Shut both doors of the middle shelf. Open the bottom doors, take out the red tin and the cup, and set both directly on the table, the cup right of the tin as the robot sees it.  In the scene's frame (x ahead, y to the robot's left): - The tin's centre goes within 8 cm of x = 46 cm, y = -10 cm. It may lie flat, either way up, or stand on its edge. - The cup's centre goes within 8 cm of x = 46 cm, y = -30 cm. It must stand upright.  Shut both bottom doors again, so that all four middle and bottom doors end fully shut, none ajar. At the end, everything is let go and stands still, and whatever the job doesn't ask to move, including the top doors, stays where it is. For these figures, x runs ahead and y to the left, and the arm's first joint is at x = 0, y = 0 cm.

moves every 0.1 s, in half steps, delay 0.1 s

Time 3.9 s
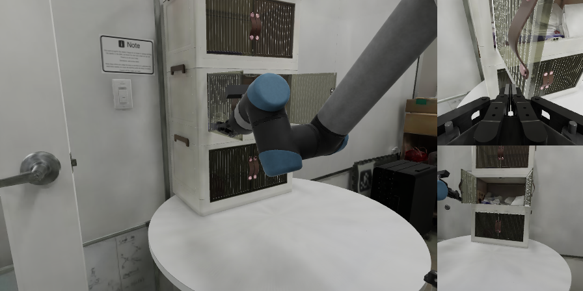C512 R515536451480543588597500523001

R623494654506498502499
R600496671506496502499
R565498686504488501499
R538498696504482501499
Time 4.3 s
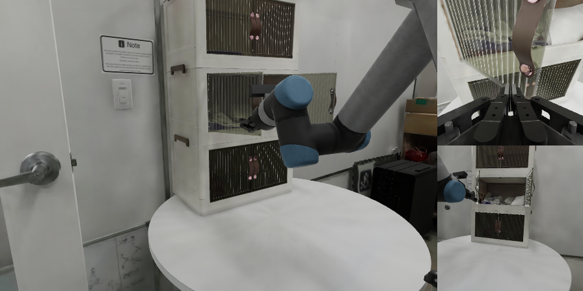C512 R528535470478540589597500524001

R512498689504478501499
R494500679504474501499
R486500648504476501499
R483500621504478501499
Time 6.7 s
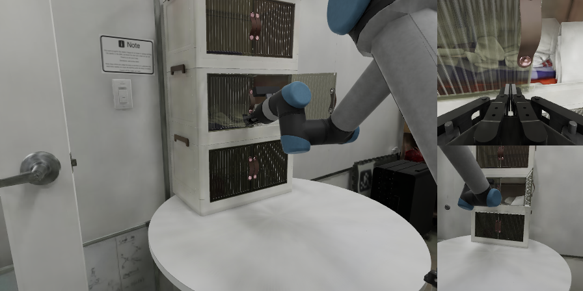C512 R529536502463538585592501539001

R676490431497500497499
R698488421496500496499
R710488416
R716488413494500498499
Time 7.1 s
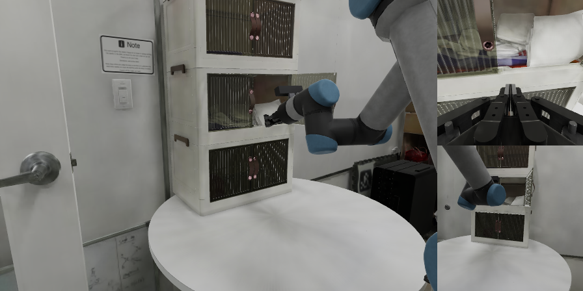C512 R549536496464540584592500539001

R719488413
R720488414496500499499
R720488436494500498499
R721490455496498496499
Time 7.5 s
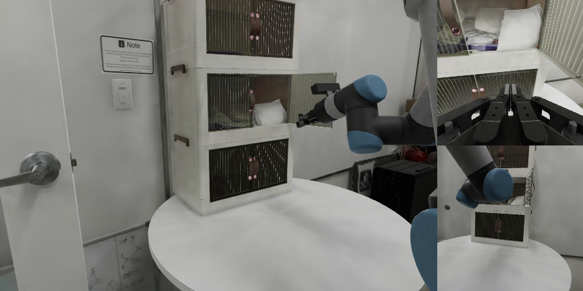C512 R575535486465543583592500539001

R713490501496494496499
R705492540496492496499
R686492579497488497499
R672492607496488499499
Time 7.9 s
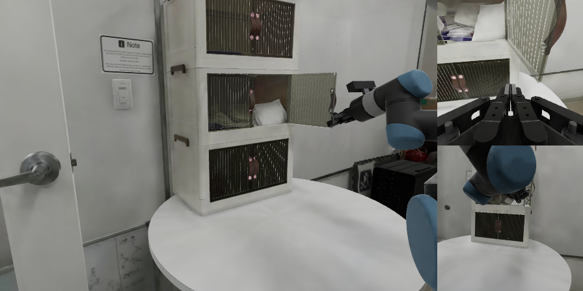C512 R604534486463546581591500541001

R626496614499486499499
R585500612500486500499
R519504597503486503499
R467506580507486504499
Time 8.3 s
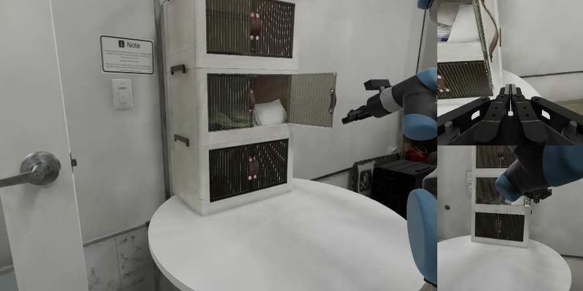C512 R618534500459546579589500547001

R432506544507488504499
R412506513507492504499
R396504475506494502499
R385502446
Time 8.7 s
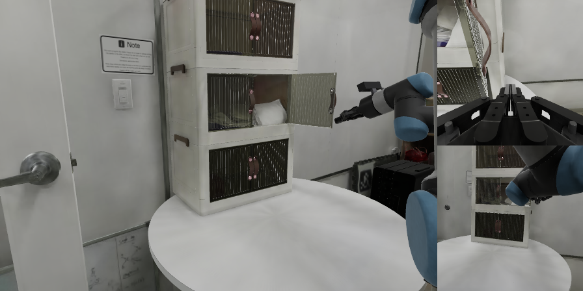C512 R610535505455543578586500550001

R365502423
R344498410
R323494416503500503499
R308494427
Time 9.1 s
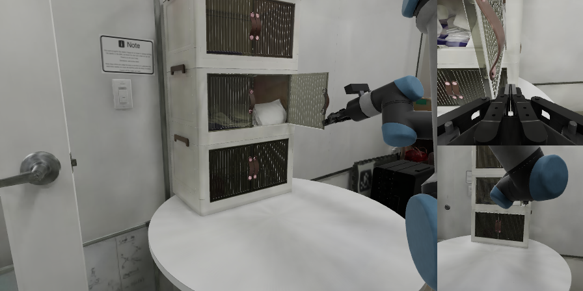C512 R594536497454542578586500551001

R301492460506502502499
R295492490506502502499
R302492533506504502499
R311494568506508502499
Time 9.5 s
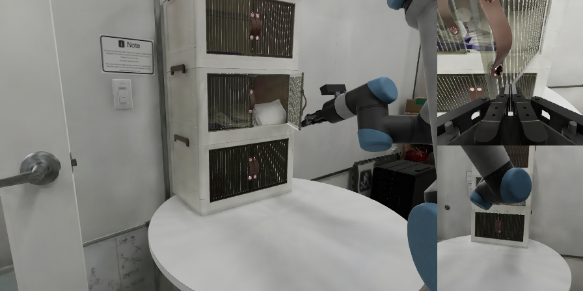C512 R571535493454541579586500551001

R333496592504510501499
R351496605504510501499
R378498595504510501499
R400498583503508503499
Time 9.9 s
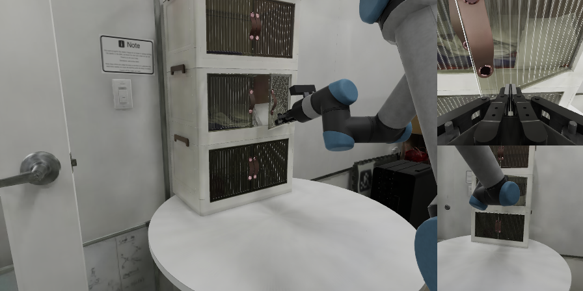C512 R554535503456539581588500548001

R430500561501506501499
R452500543
R471500527
R482500514
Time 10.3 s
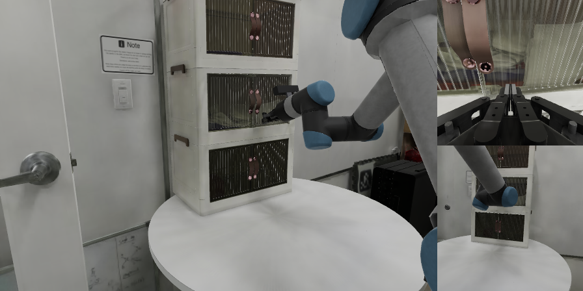C512 R544535512458538583589500545001

R489500506
R493500502
R496500499
hold
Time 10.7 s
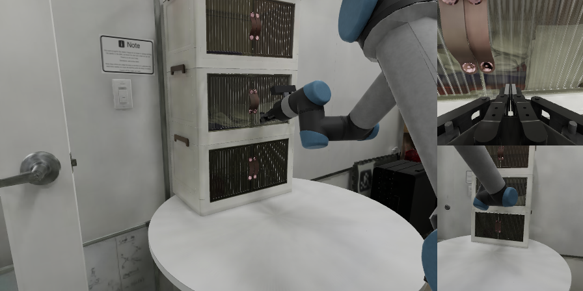C512 R543535513459538583589500545001

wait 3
R502514480501498501514
R508528461
R514552433506494502511
R521572409507494504511
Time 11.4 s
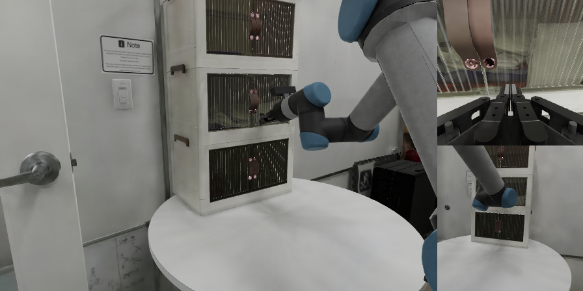C512 R543537510458538582589500545013

R522600402509492505513
R521624404510492506511
R516644415510494506528
R511656427512494505528
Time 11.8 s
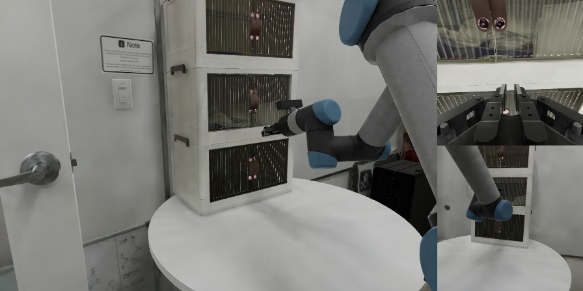C512 R545548500455534582588500548018

R506658439512494505529
R504658445512494505527
R503638454509496505521
R503618463507496504520
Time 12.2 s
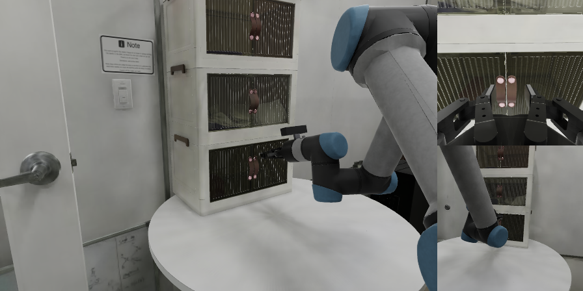C512 R545568492452529583586500550052

R503580473504498504508
R505550483503498503506
R504528490
R504512496
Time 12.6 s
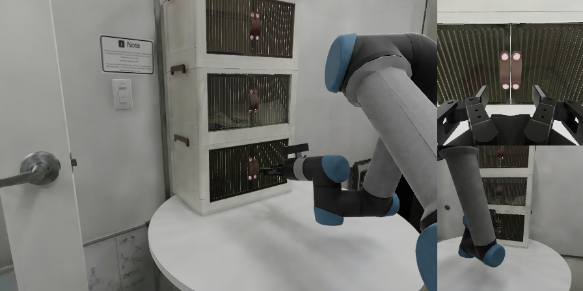C512 R545578489450527583586500551060

R504506498
R503502500
hold
hold
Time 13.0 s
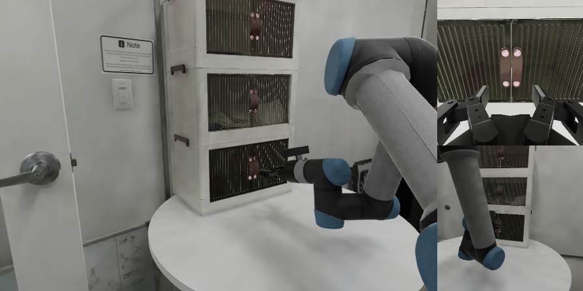C512 R545579489450526583586500552060

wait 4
R486506525
R473512551
R457518579
R442522598
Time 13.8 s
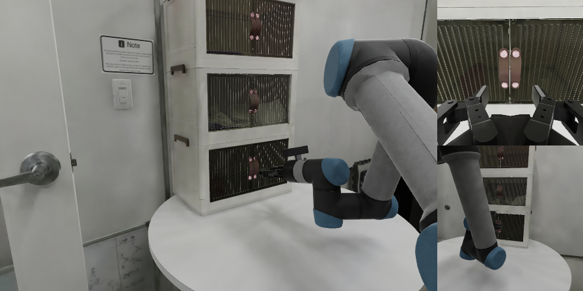C512 R544579493450526583586500551060

R438520600
R439518596
R455512569
R469510544
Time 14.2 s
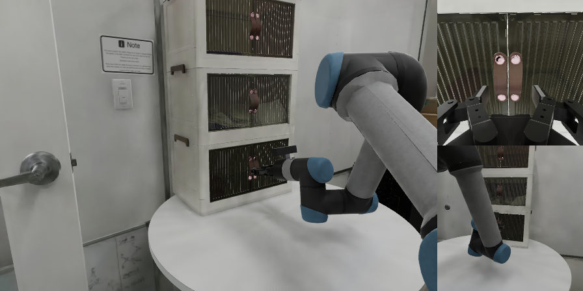C512 R538581503450526583586500551060

R480506522500502500472
R488504511500502500472
R492504503499502499472
R493504502
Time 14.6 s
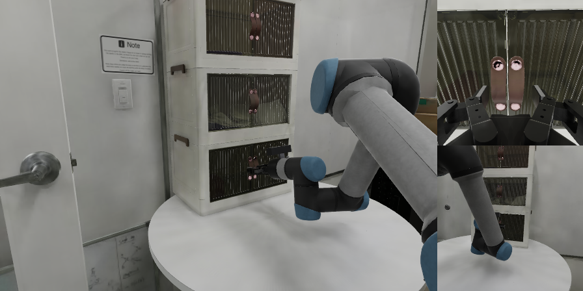C512 R535582507451526583586500551046

R502504489499500499486
R511500472499500499491
R516500464499500499491
R519500458500500500490
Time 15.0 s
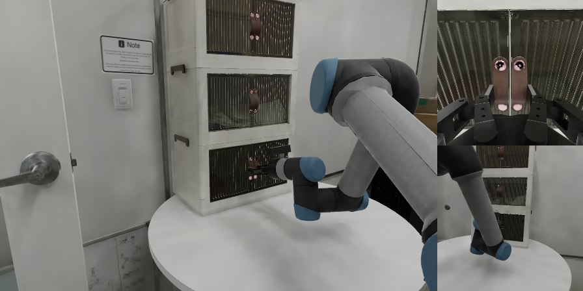C512 R535582506451526583586500551042

R515500465500500500489
R510500474500500500487
R505500483500498500515
R502498489500498500513
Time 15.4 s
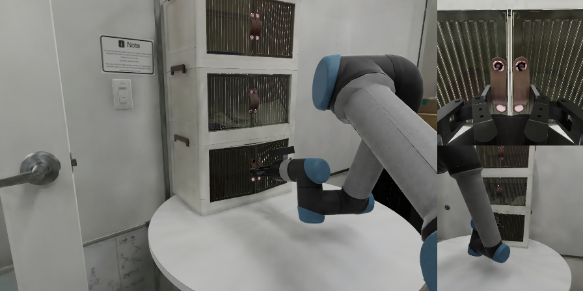C512 R538582503451526583586500550050

R507498477500500500513
R513498464500502500512
R499498459500510500507
R483494461500514500500
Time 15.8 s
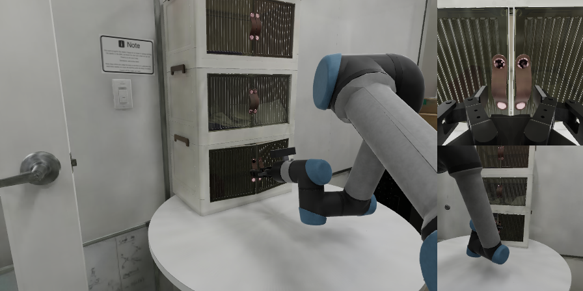C512 R538583501451526583586500550062

R475492483500516500500
R468492503500514500500
R474490512500510500460
R481490513500506500460
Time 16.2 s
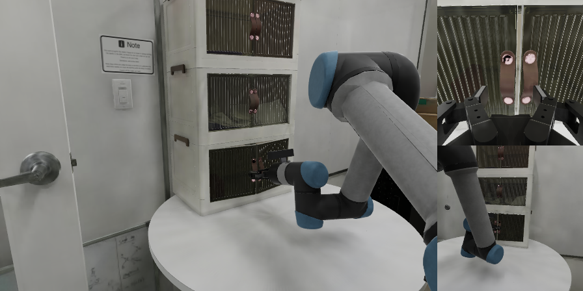C512 R536583498457526586590500544062

R488494508500504500460
R495496503
R497498500500500500460
R499498499500500500466
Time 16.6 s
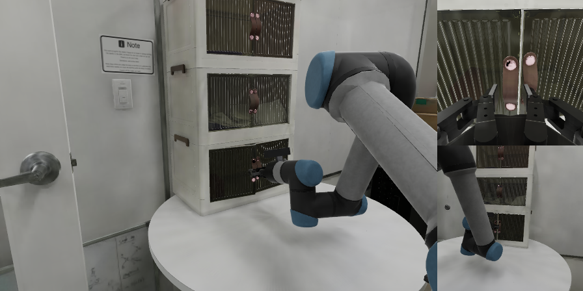C512 R535582499458526587590500543028

R503498473500506500478
R510498447500514500478
R510498413500522500480
R509498388500528500480
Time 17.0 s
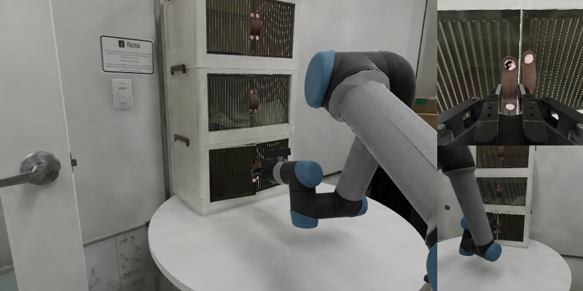C512 R535582497461526588591500540020

R501498370500532500480
R493498360500532500490
R482498367500530500490
R475498377500526500490
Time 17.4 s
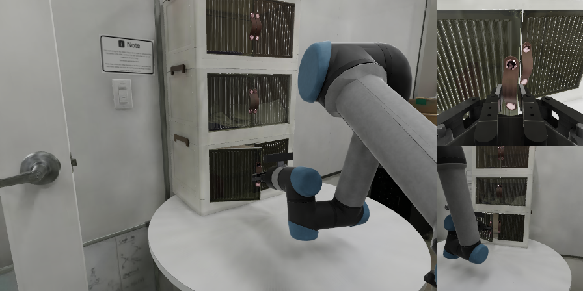C512 R537582484473526593596500528021

R476498409500518500490
R479498439500510500490
R485498463500504500540
R489498479500502500540
